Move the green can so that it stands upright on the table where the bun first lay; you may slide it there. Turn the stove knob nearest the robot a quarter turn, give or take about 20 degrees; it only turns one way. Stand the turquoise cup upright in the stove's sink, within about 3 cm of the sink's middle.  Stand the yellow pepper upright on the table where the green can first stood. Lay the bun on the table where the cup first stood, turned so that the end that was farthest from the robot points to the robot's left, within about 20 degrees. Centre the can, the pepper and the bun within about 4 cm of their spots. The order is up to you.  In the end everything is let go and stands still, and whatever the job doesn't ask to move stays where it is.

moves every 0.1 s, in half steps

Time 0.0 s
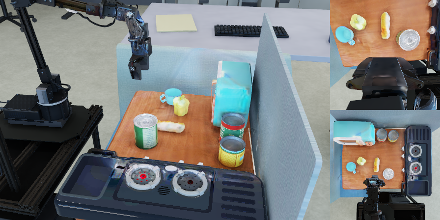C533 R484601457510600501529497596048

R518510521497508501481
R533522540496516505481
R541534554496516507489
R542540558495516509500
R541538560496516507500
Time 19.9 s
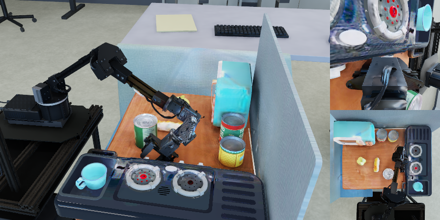C533 R490642412432574495574567487035

R496498501
R497496503
R499498504
hold
R499500497
R498506493
R500504494
R497502495
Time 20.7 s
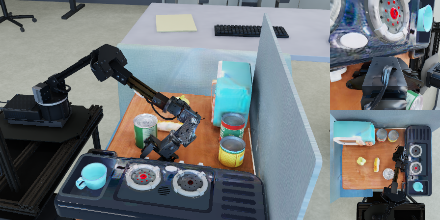C533 R490643412432574495574567487036

R497500495
R497502495
R497500495
R497500495
hold
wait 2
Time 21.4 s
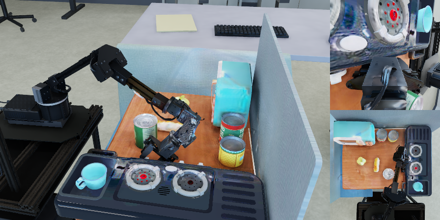C533 R490643411432574495573566486036

hold
R497496501498500499494
R496494501499500502494
R498492499500500500488
R501496498498500499488
R501498498499498497488
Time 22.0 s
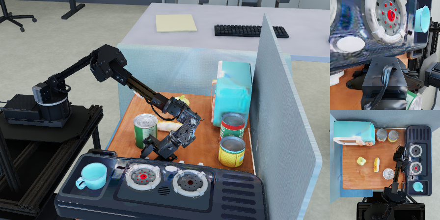C533 R489642411431572496572568486028

R501498498499498497494
R503498499499500497494
R503498499499500497494
R502500501497500482504
R504500501494502466500
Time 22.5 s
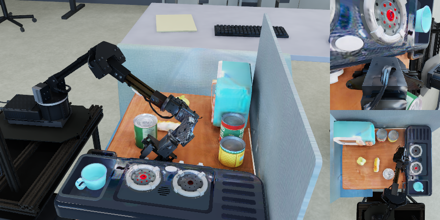C533 R489642411436577493576563486028

R504496501497502459500
R506494500497504457500
R504494499497504457500
R504494501497504457500
R504494501497502457500
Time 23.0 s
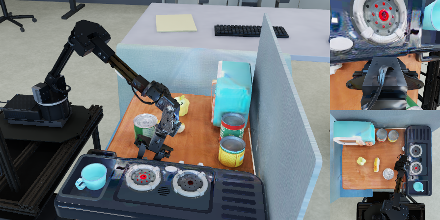C533 R489642411465593490593533483028

R506494500497502457500
R506494500497504457500
R504496501497504457500
R504496501497504459500
R504494499497504459500
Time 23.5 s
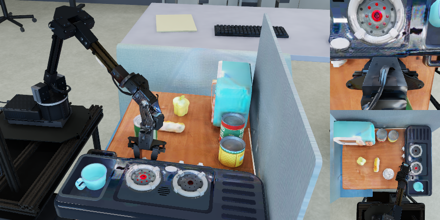C533 R489642411494599487598503482028

R503494499499504460500
R502496501499504460500
R502496501497504459500
R503496499497502459500
R503498499496502461500
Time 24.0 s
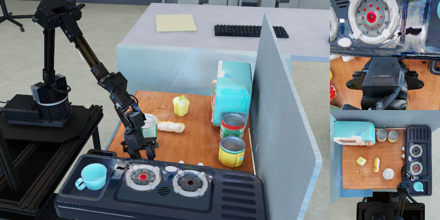C533 R489642411532594485592466482028

R501498498496504463500
R499500497496504469500
R499498497496504475500
R501498498496504480500
R501500498497504482500
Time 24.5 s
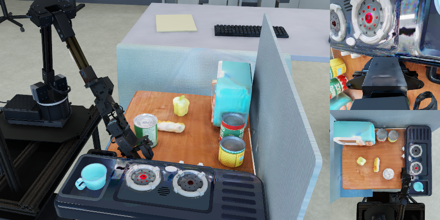C533 R488642411553583481581444484028

R501502503499504483500
R503502503502502482500
R503502503501502477500
R502502501499502472500
R502502501499502483500
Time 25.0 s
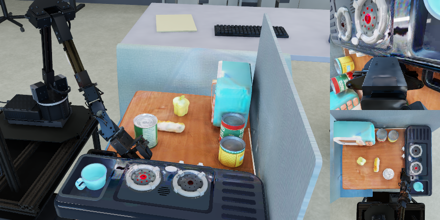C533 R488642411565572478571431486028

R502502501502502494500
hold
hold
R504500499
R504500499
hold
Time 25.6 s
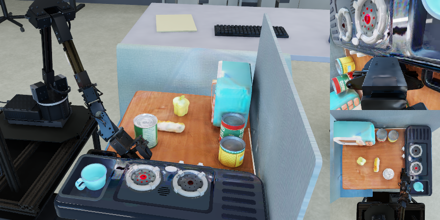C533 R488642411566572477570430486028

hold
R502500501503500499514
R502500501503500499508
hold
hold
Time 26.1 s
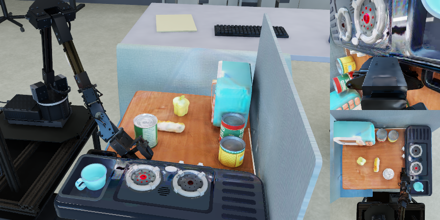C533 R488642411567571478570430485036

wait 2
R489486507
R477474513497498503500
R486454523494490504512
R498440531493480508512
R511428537489466515507
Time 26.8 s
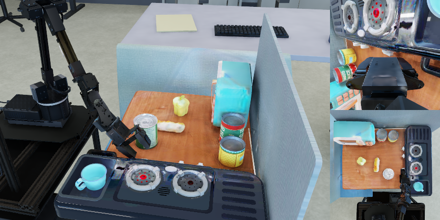C533 R485635415564575484575435493046

R511444523488474511500
R520432528488466511500
R525422546489452522500
R531410552482446522500
R540418564482446522500
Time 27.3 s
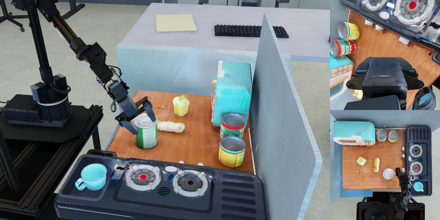C533 R488621422553584496582449524047

R543430573484446522500
R547452587486444523500
R551470595487444525500
R552494597487444525500
R550518597489444526500
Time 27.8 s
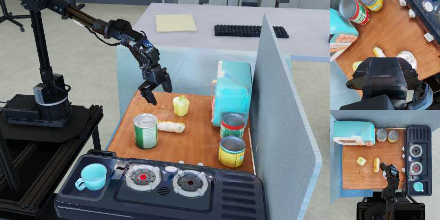C533 R498609439534594505570472565047

R538550582489444528500
R529572566489444528500
R515590545488444530500
R508596528487446527500
R504576518491460522500
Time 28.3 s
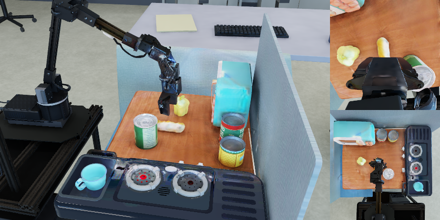C533 R504628450506600503537495593047

R503554516493470515500
R503526511496484505500
R504508508499494502500
R504498506
R502500507
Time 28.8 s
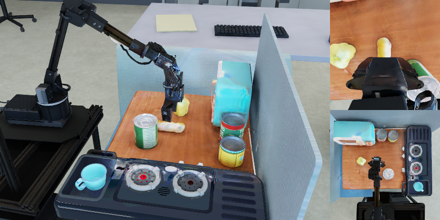C533 R505633451501600502529498596047

R500498506
R501500504
R503498505
R501498504
hold
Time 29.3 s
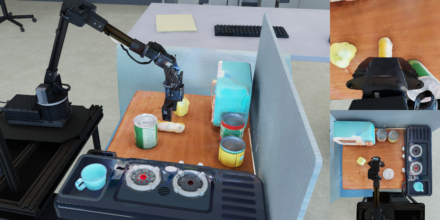C533 R505633452501600502528498596047

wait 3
R501514498
R499530496
R499542496
R500546494500502500500
R496546492
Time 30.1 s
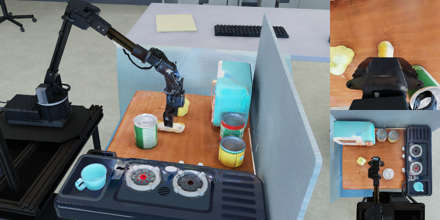C533 R506639452503600501527498596047

R496542492
R497528495
R497518495
R499510496500502500494
R499506497500502500494
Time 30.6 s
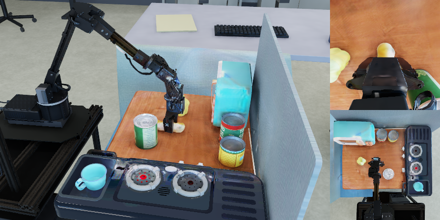C533 R506644452502600501527498596043

R498504499500502500488
R499504497500502500488
R501504498501502498488
R499504496500502500488
R499502497500502500488
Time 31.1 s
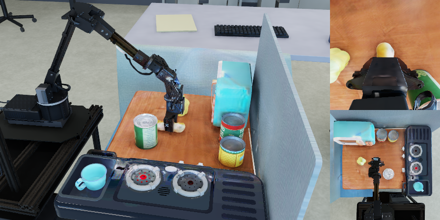C533 R506644452503600501527498596031

R499502497500500500488
R500502500500500500494
R500500500500500500494
R499472502500500500494
R498442499500500500504
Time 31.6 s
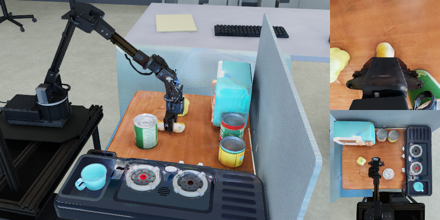C533 R506644452502600501527498596031

R500424500
R503414499
R505442497
R505472497
R500492500
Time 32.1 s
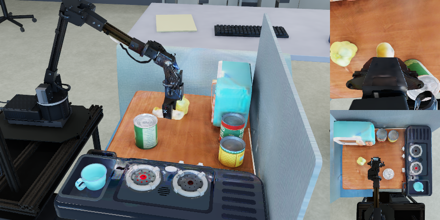C533 R505632452502600501527498596031

R500494500
R500494500
R502494501
R500494500
hold
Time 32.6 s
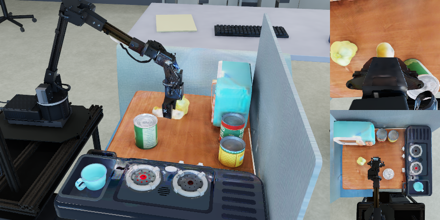C533 R504632452501600502527498596031

hold
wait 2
R503486524500476500500
R501472547500452500500
R503466560500440500500
R504464569500434500500
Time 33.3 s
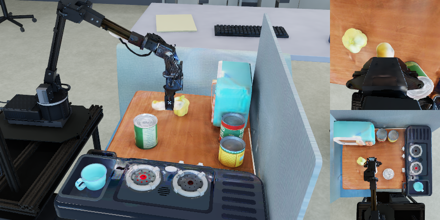C533 R504627456500600502501498600031

R501472572500434500500
R501480574499436497500
R500492576500434500500
R501500578499434502500
R501516578499434502500
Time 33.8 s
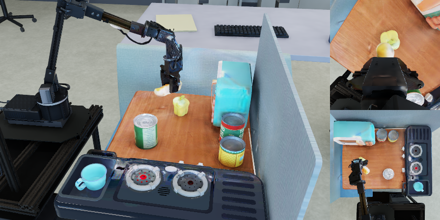C533 R505622474501600501441499581031

R503526575501434498500
R501544566500434500500
R498556558499434502500
R498564552499434502500
R498566546499436502500
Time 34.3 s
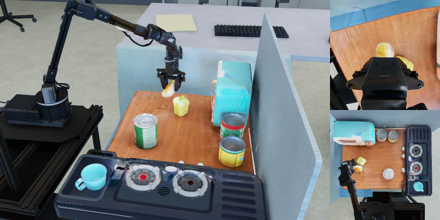C533 R507631487502600502406502533031

R495570534499458504500
R492574523499478504500
R492560512501490503500
R492546506
R497524503
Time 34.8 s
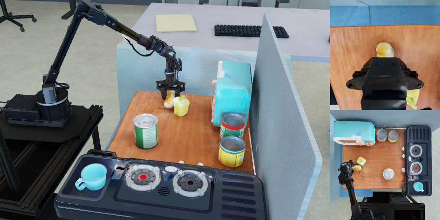C533 R507643490501600501402501519031

R497514503
R497510503
R497510503
R497508503
R497508503
R497508501
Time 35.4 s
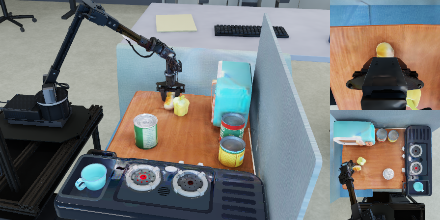C533 R506644490501600501402501518031

hold
R499502502
hold
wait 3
R500500500500500500514
R499500502500500500512
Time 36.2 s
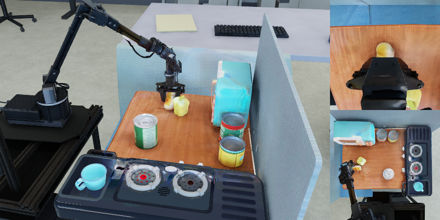C533 R506644490501600501402501518038

R499500502499500502508
hold
hold
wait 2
R499472497
R499446497
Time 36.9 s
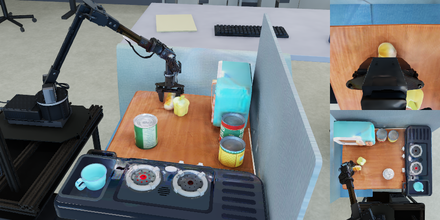C533 R505643490498600500402498518042

R501418492498504499506
R507398485499506496506
R499406470502506494500
R487418458503506497500
R480442441508514496500
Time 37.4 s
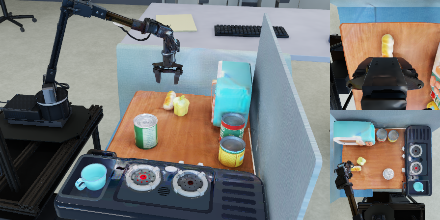C533 R504625489499600501402499518047

R478460425511526491500
R478476425509528492500
R478480425508526490500
R475488424509526491500
R473492422509528492500
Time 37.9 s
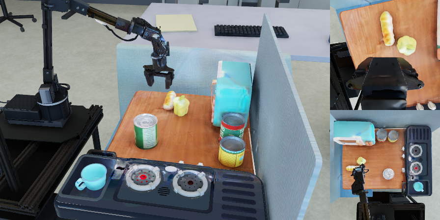C533 R497620472505599509407501537047

R473492417509528492500
R473494417509528492500
R473494417509530492500
R473494417509530492500
R469494416509530492500
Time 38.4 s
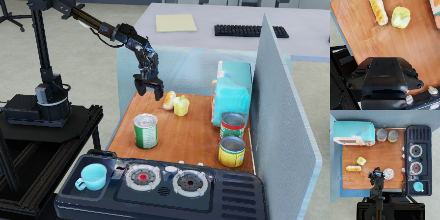C533 R490619455512598516416501554047

R469494416507528492500
R469498416508530494500
R469500416508530494500
R466500417506530494500
R467514422506528494500
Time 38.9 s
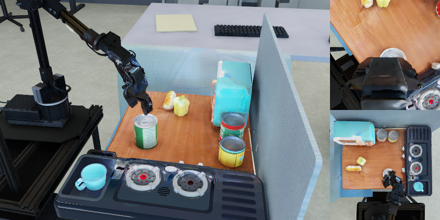C533 R484620440519596520426500568047

R468526426506522496500
R472528438504518499500
R482536460504514501500
R489540477502508501500
R492538487
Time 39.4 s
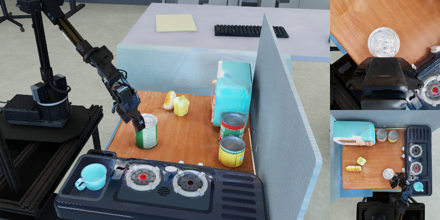C533 R480627428523595520434501575047

R493532489
R492526491
R494520494
R496518494
R497518495
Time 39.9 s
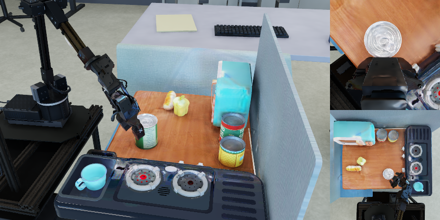C533 R480632427523595520434501575047

R497518495
R496516494
R495512496
R496508494
R497502495
